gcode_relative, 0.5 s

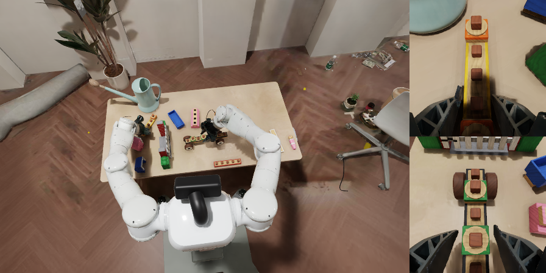R 506 -35 70, -6 51 -86, 99 12 0, 45. L 615 331 12, 44 -24 -87, -48 -88 0, 39. Camera -138 -21 1304, 46 -1 -89, -6 -100 -2

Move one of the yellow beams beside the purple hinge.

T1 G91 G1 X0.0 Y0.0 Z0.0 A0.0 B0.0 C0.0 S46.2
T2 G91 G1 X-0.8 Y-0.2 Z-0.2 A-0.1 B0.2 C-0.2 S0.0
